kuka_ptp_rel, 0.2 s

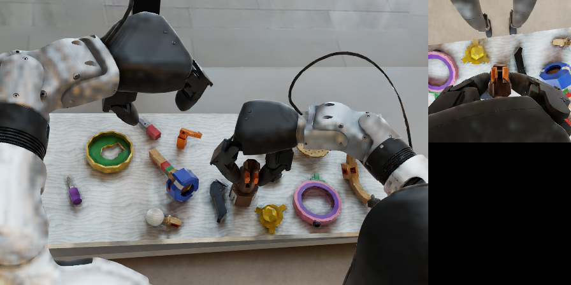R joints -65 -22 52 47 -26 -44 18, 320 19 114, -25 1 -97, 9 100 -1, 23, tips -20 85 123, -18 115 115, -53 60 56. L joints -116 87 -112 15 -11 -55 -2, 292 163 295, 22 -10 -97, 26 -95 16, 46, tips 4 55 129, 4 109 133, 42 40 58. Camera -135 202 780, 61 -16 -78, -8 -99 14

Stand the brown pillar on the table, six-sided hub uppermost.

R: PTP_REL {A1 0.17, A2 0.00, A3 0.02, A4 -0.13, A5 -0.13, A6 0.09, A7 -0.12}
R: GRIP(0.0)
L: GRIP(51.0)
